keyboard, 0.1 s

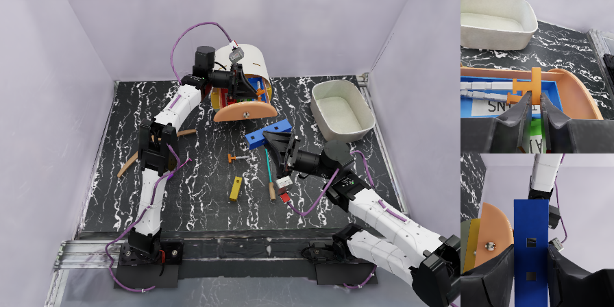R 79 650 419, -95 0 31, 0 -100 -1, 32. L 62 715 649, 99 9 -10, -6 -35 -93, 10. Camera 951, -2 86 50, 100 3 0

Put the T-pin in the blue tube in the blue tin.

R> x32 L> f2 z13
